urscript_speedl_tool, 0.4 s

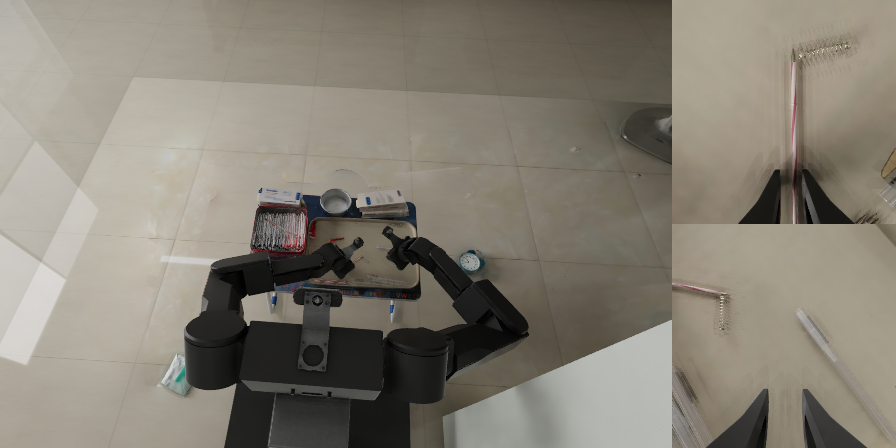R 205 1201 613, -37 87 33, 66 0 75, 21. L 46 1236 584, 27 94 22, 61 0 -79, 13. Camera 1248, 1 85 52, 100 -1 0

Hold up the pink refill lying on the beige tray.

speedl(in_tool([0.000, 0.000, 0.000, 0.00, 0.00, 0.00]), a=5) # right
rq_move(198) # right
speedl(in_tool([0.001, -0.003, -0.001, 0.00, 0.01, -0.01]), a=5) # left
rq_move(255) # left
